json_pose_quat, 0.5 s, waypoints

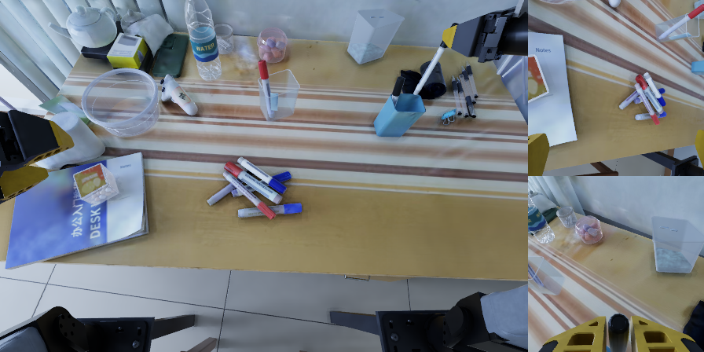R 484 -338 233, 68 57 -46, 54 -82 -21, 11. L 247 303 217, 50 -52 -70, 13 -75 65, 93. Camera 56 10 545, 43 -2 -90, -2 -100 1
{"right": {"position": [0.484, -0.338, 0.233], "rotation": [0.235, -0.833, -0.193, -0.463], "gripper": 0.011}, "left": {"position": [0.247, 0.303, 0.217], "rotation": [0.321, 0.909, 0.151, 0.221], "gripper": 0.093}}

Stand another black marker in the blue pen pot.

{"right": {"position": [0.477, -0.345, 0.175], "rotation": [0.225, -0.821, -0.201, -0.485], "gripper": 0.000}, "left": {"position": [0.247, 0.302, 0.217], "rotation": [0.321, 0.909, 0.150, 0.221]}}
